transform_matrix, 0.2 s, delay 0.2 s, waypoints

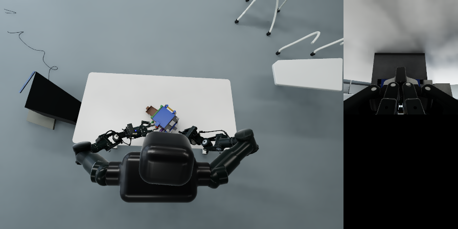R 275 -113 68, 42 57 -71, -80 60 0, 3. L 300 59 119, 35 -91 -24, -93 -36 0, 29. Camera 10 -45 1283, 31 0 -95, 2 -100 1
right matrix: -0.426 -0.799 0.424 0.275 -0.565 0.601 0.565 -0.113 -0.707 0.001 -0.707 0.068; gripper: 0.003
left matrix: 0.089 -0.932 0.350 0.300 -0.220 -0.361 -0.906 0.059 0.972 0.004 -0.237 0.119; gripper: 0.029

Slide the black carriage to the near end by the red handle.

right matrix: -0.428 -0.795 0.431 0.276 -0.566 0.607 0.558 -0.112 -0.705 -0.005 -0.709 0.068
left matrix: 0.094 -0.923 0.373 0.310 -0.228 -0.384 -0.895 0.070 0.969 -0.001 -0.246 0.119; gripper: 0.028
